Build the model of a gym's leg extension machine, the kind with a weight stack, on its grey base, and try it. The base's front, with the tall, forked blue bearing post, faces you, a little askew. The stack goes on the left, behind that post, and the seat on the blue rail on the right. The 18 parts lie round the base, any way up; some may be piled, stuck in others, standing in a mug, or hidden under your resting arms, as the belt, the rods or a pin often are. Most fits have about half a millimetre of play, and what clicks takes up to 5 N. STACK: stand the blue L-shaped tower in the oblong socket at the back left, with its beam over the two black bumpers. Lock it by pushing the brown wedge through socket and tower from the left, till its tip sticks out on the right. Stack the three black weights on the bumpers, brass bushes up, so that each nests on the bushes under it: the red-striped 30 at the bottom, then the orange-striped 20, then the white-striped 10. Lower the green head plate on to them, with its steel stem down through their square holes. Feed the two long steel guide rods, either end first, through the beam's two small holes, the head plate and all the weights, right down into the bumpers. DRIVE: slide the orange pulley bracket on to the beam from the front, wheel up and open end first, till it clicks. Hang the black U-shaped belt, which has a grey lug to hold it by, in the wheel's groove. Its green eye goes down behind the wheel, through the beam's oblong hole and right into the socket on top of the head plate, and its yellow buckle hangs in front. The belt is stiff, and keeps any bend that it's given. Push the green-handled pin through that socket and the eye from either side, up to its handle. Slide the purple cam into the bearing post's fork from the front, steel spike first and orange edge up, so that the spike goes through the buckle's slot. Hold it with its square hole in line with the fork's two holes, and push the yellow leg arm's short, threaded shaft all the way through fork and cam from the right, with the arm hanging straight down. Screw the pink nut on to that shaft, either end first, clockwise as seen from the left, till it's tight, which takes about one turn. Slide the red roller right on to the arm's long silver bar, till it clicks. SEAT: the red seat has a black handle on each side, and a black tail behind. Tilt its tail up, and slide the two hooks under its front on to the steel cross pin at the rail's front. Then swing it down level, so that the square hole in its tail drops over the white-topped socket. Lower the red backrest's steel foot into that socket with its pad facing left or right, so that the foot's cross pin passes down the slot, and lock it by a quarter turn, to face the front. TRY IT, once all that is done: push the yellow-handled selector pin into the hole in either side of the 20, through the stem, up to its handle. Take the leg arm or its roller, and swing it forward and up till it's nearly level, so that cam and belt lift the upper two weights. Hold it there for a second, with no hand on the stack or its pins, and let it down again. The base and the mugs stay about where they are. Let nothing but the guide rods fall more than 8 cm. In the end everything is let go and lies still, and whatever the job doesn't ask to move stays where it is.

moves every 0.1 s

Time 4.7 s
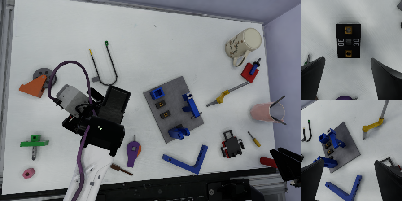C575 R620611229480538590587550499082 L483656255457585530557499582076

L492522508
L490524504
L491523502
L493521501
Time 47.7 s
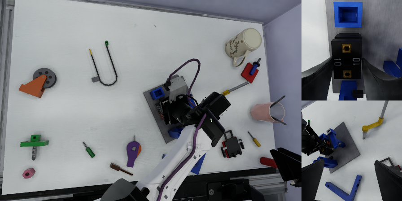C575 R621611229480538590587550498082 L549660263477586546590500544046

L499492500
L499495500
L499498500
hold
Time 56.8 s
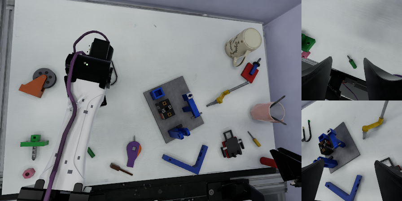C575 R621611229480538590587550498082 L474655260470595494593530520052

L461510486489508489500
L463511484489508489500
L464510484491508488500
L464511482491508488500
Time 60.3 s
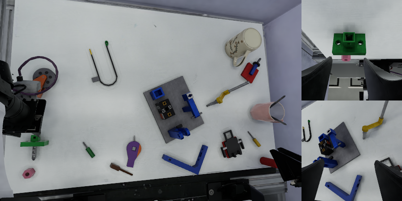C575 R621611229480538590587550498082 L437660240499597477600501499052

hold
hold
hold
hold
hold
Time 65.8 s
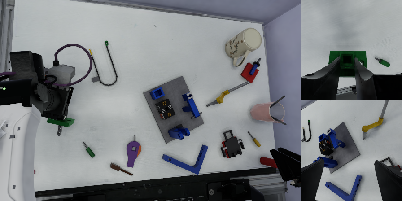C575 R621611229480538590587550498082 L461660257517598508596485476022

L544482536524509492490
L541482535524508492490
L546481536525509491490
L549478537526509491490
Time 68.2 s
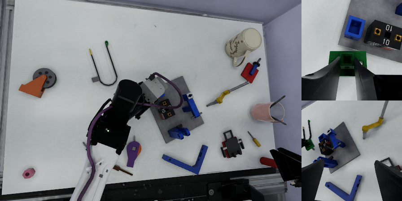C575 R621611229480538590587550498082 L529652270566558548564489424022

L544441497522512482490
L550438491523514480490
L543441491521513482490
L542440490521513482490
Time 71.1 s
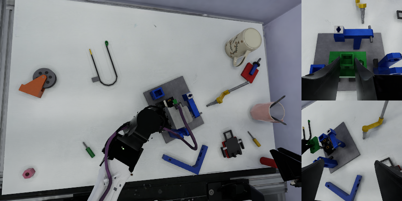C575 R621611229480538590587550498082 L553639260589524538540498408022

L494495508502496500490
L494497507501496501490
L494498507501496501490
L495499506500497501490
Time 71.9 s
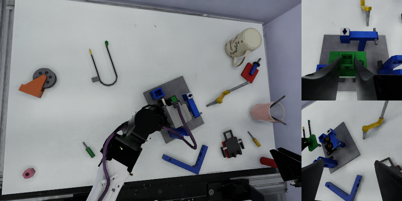C575 R621611229480538590587550498082 L552638262588523542543499410022

L501502499
L500503499
L501502499
L501502499
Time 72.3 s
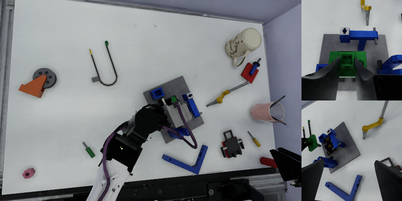C575 R621611229480538590587550498082 L552638262588524542543499410022

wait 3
L499502501501500499490
L497504502503500497490
L497505502503500497490
L497508501502500497490
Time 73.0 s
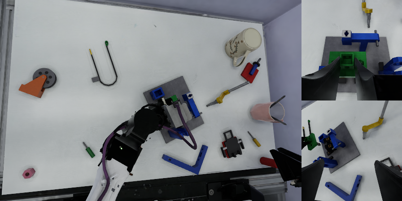C575 R620611229480538590587550498082 L552636263588521543544500410022

L497514498
L497519496
L497522496
L496523497497501501490
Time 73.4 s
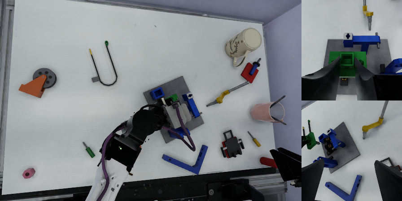C575 R620611229480538590587550498082 L552635263588518543544502410022

L498523495497501501490
L500524492497501501490
L501523492497501501490
L499522495497501501490
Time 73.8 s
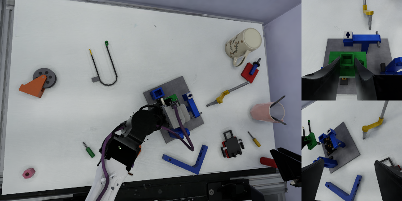C575 R620611229480538590587550498082 L551636263588518543544502410022

L497522498497501501490
L498523497497501501490
L500524495497501501490
L499523495497501501490
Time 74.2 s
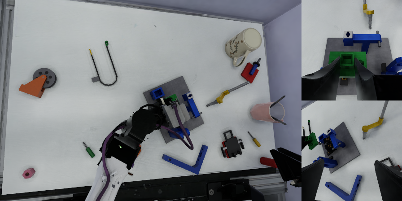C575 R620611229480538590587550498082 L552637263588518543544502410022

L499521494497501501490
L499521494497501501490
L499521494496501501490
L499521494496501501490
L499521494496501501490
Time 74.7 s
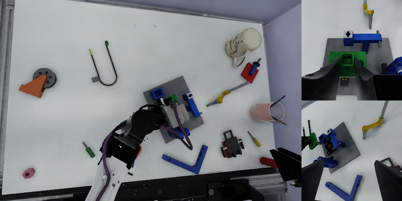C575 R620611229480538590587550498082 L552639263588519543543502410022

L499519494496501501490
L500511496
L501501498
L501496500
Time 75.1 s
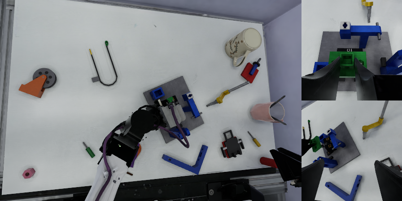C575 R620611229480538590587550498082 L551643262588521542543499410022

L501497500
hold
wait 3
L500504500
L500509500
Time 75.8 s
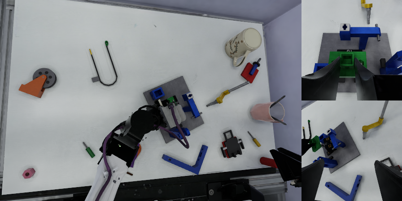C575 R620611229480538590587550498082 L551643262589520542543499410022

L500513499
L500517499
L501518498
L501515499
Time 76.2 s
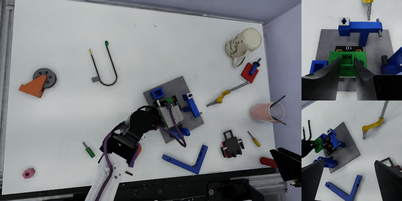C575 R620611229480538590587550498082 L551647262589521542543499410022

L501509500
L501508500
L501507500
L502509499
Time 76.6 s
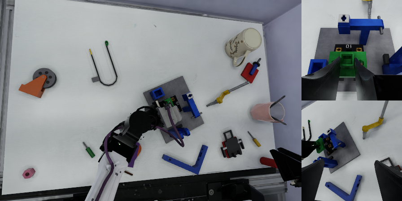C575 R620611229480538590587550498082 L551649262589520542543499410022

L501511500
L501513499
L500511500
L501508499
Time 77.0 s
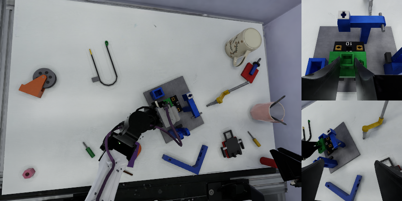C575 R620611229480538590587550498082 L551652262589520542543499410022

L500505499
L500505499
L500505500
L500505499
L500505499
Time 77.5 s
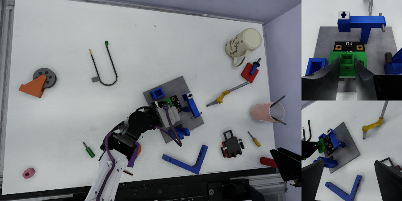C575 R620611229480538590587550498082 L551652262589519542543500410022

L499505499
L499504500
L499504500
L499504500
L500504500
L500504500
L500504499
L500502499500500500520
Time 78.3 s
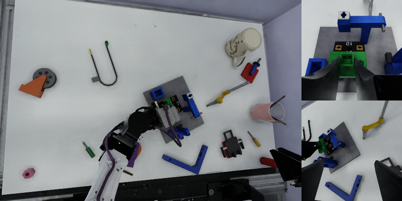C575 R620611229480538590587550498082 L551652262589519542543500410022

L500500500500500500520
L500500500500500500519
hold
L494498498
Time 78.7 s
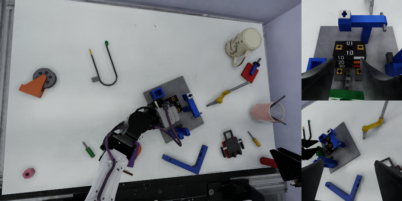C575 R620611229480538590587550498082 L551652262588519542543500410041

L489497497
L485495494
L483490493
L481479494
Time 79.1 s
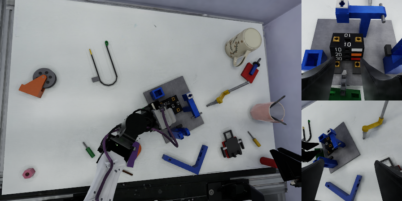C575 R620611229480538590587550498082 L549655260588521542544498410041

L480471494503500498500
L482472493
L483479492
L487490493
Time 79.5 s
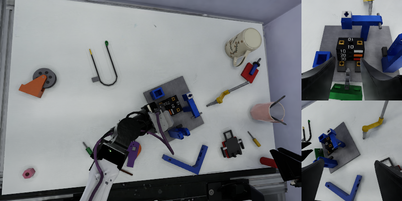C575 R620611229480538590587550498082 L545646259588517544544500410041

L490498494498502502500
L493500495498502502500
L494498496
L494496498
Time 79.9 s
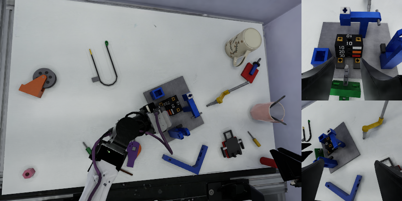C575 R620611229480538590587550498082 L544648258588519543544499410041

L494495499
L495494499
L498496499
L500499498
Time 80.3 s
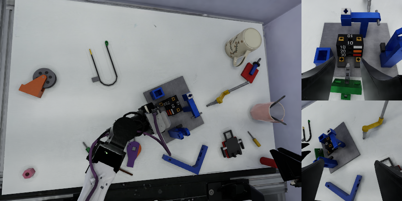C575 R620611229480538590587550498082 L543646258589519542543500410041

hold
hold
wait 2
L497498501497497499500
L494495502493494499500
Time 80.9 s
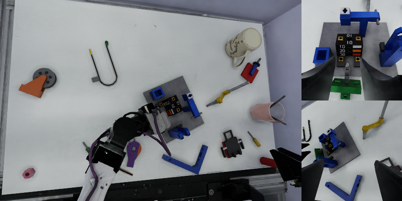C575 R620611229480538590587550498082 L542646258589519542543499410041

L488491503488488498500
L483487505484484497500
L482488506481481497500
L482492506479479496500
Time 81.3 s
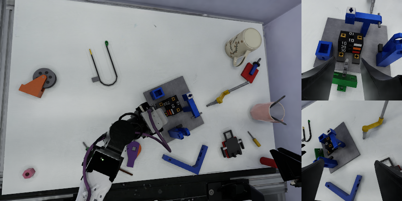C575 R620611229480538590587550498082 L538642257584523549553488416041

L486498504477479497500
L489498504477479496500
L492499503477479496500
L495497502478480495500
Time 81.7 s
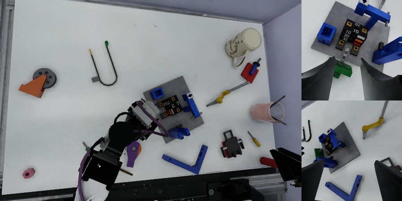C575 R620611229480538590587550498082 L534645256574534558566470432041

L498497502479480495500
L501499500480480495500
L503502498480480496500
L504504498480479496500
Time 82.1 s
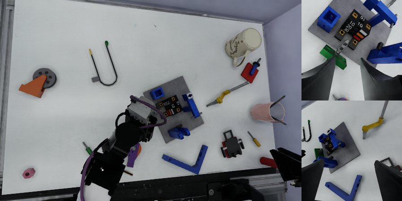C575 R620611229480538590587550498082 L533648254566545561575456451041

L505505498481478497500
L505505498482478497500
L505506498483477498500
L503508498483476498500
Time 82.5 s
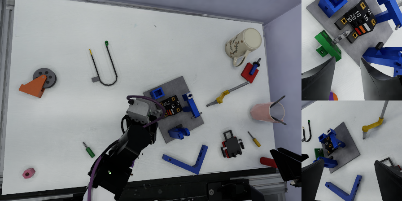C575 R620611229480538590587550498082 L534652251557555561581449471041

L502509498483475499500
L501511498484474500500
L500512498485474501500
L499512498488475502500
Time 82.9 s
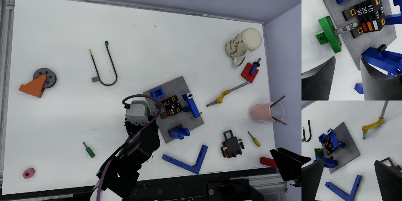C575 R620611229480538590587550498082 L534656247545565562584446496041

L498509500491478502500
L498506502493480502500
L498504503495481501500
L499503503496482501500
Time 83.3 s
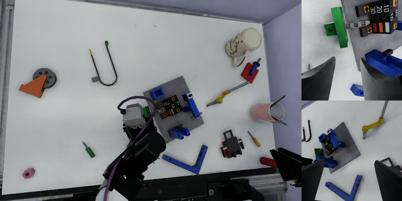C575 R620611229480538590587550498082 L533659245533572561584448515041

L499502503497484502500
L499501503498486502500
L500500504499486502500
L501498505500489502500
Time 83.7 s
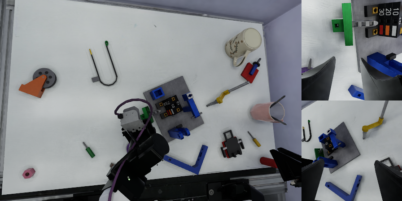C575 R620611229480538590587550498082 L532661243525575561582450528041

L502497506501492502500
L502496508502494501500
L502496508502495501500
L503496507502496501500
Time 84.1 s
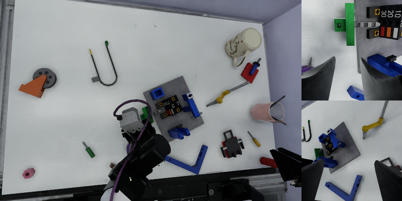C575 R620611229480538590587550498082 L532661243522575562581451531041

L503496507502497501500
L503497506502497501500
L502498504
L501499502
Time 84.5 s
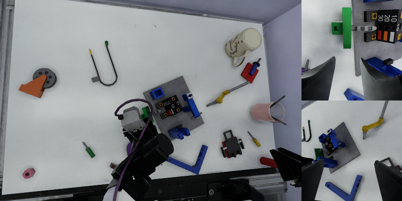C575 R620611229480538590587550498082 L532661245520575564581451532041

hold
hold
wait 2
L501506504
L502512509
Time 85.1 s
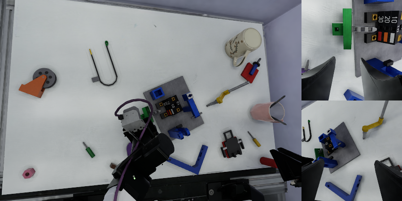C575 R620611229480538590587550498082 L532661245519575563581452533041

L504516513500500499500
L506514515501501497500
L506508515503501496500
L505504514503501496500
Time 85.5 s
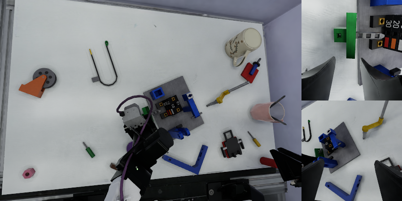C575 R620611229480538590587550498082 L533667247517576563581453534041

L505504512503502496500
L504506510502502497500
L503506509501502497500
L503506508501502498500
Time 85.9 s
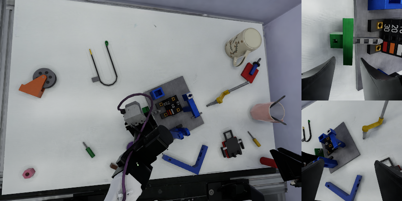C575 R620611229480538590587550498082 L534668249518575563581452534041

L503506509501502498500
L502504508501502498500
L502501507502502497500
L502497506502502497500
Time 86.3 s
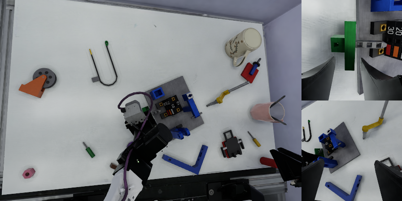C575 R620611229480538590587550498082 L535670250518576563581452534041

L502497505502502497500
L501498504501502498500
L501498504501502498500
L500499503
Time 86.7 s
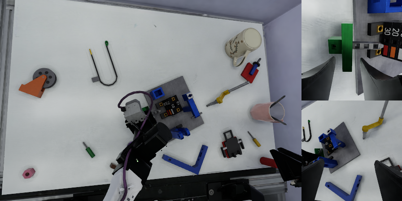C575 R620611229480538590587550498082 L535670251519575563581451533041

L500499502
hold
L499501499
L499502498
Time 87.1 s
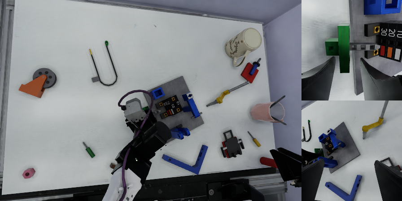C575 R620611229480538590587550498082 L535669252521574564580450532041

L498502498
L498502498
L498502498
L498502498
L498502498
L498502498500499500460
L498502499500499500460
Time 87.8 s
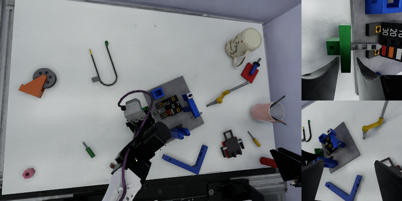C575 R620611229480538590587550498082 L535670252521574564581450532021

L499501500500499500473
L500500500500499500487
L500500500500499500487
L500500500500499500486
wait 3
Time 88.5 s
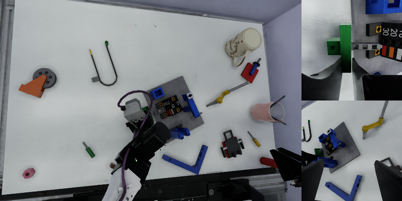C575 R620611229480538590587550498082 L535670252521574564580450532014

hold
R500500500500500500460 L499491500
R500500500500500500460 L499481499
R500500500500500500468 L499470501501502501490
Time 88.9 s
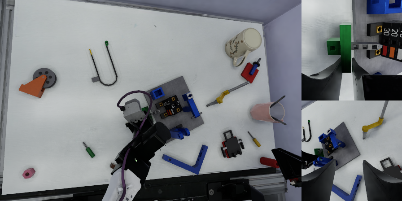C575 R620611229480538590587550498043 L534670251520575563581451533014

R500500501500500500495 L499459503503505502490
L503450510508511503490
L506445517513517504490
L505447520515521505490
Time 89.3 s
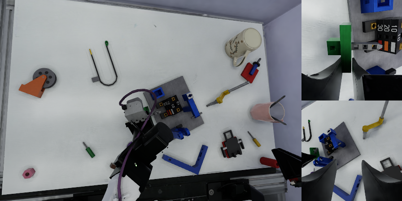C575 R620611229480538590587550499039 L533662251520574564586455525014

L505451520516524506490
L505456518516526506490
L507457517517527506490
L509458517518528505490
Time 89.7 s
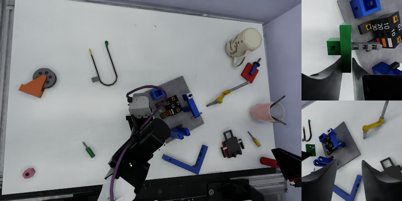C575 R620611229480538590587550499039 L531658254525572565592462507014

L512457518519529504490
L514457519521529503490
L515457521522530502490
L517458521523530500490
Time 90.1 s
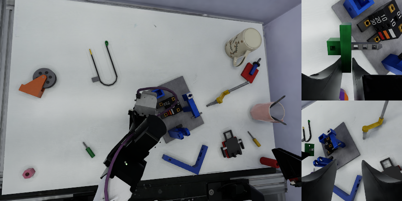C575 R620610229480538591587550499039 L530656255535570563594472479014

L517461520523530500490
L516463519523530499490
L516466517523530500490
L515469516524530500490
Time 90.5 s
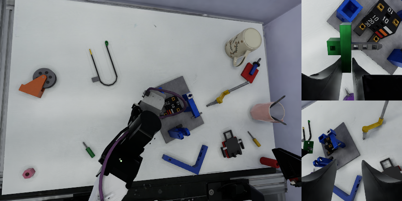C575 R620610229480537591587550499039 L530653258546564561587481455014

L514472514524530500490
L514474513524530500490
L512476511524529500490
L513475511525529500490
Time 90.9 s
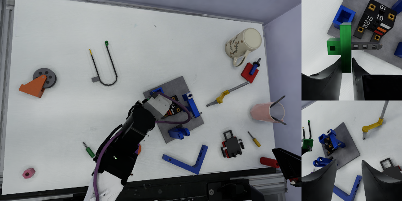C575 R620610229480537591587550499039 L531652260557558558575493434014

L513476511526529500490
L513475511527528500490
L513475511527528500490
L512476510528528500490
